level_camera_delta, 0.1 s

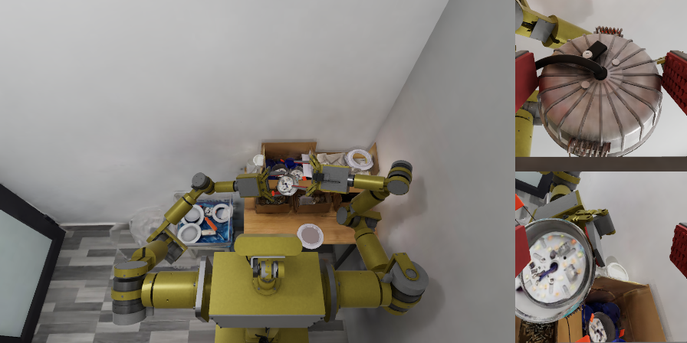R 138 860 577, -85 37 37, 10 -58 81, 82. L 116 939 586, 93 -34 -14, -19 -78 60, 76. Camera 1258, 0 83 56, 100 0 0

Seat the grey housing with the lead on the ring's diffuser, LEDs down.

R519491572458520524501 L500500500500500500494
